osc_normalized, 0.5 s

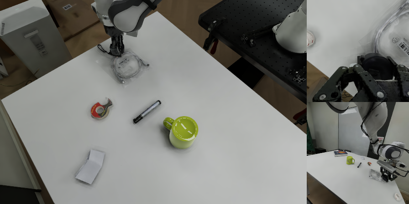R 524 -465 18, -2 0 -100, 73 69 -1, 52. Camera 811 75 691, -30 -34 -89, -75 66 0

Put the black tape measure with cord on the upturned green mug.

[0.012, 0.064, 0.369, -0.005, -0.001, 0.002, 0.70]
